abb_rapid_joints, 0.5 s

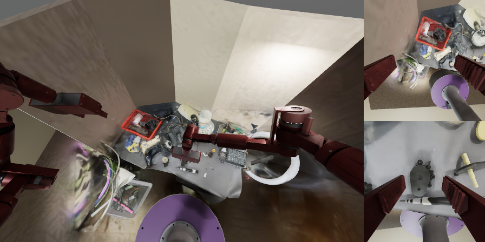R joints -5 94 -11 -61 62 69 88, 468 -31 38, 0 0 -100, -24 -97 0, 55. L joints 10 66 -59 -113 -47 125 -47, 560 374 426, 28 -4 -96, -3 -100 3, 92. Base. Camera 262 -2 866, 52 -1 -85, 0 -100 1
T_ROB_R: MoveAbsJ [-4.9,94.0,-10.7,-61.2,62.4,68.6,87.7], vmax, fine, tool0;
T_ROB_R: g_MoveTo 55.3;
T_ROB_L: MoveAbsJ [9.8,66.3,-58.9,-113.4,-47.5,124.7,-47.4], vmax, fine, tool0;
T_ROB_L: g_MoveTo 92.0;
Set_base [0.0,0.0,0.0];

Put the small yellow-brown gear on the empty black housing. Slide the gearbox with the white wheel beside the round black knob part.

T_ROB_R: MoveAbsJ [-1.0,80.2,-9.5,-70.9,65.3,68.5,96.2], vmax, fine, tool0;
T_ROB_R: g_MoveTo 46.3;
T_ROB_L: MoveAbsJ [16.2,70.1,-45.5,-114.2,-43.7,118.0,-52.2], vmax, fine, tool0;
T_ROB_L: g_MoveTo 83.1;
Set_base [0.0,0.1,0.1];
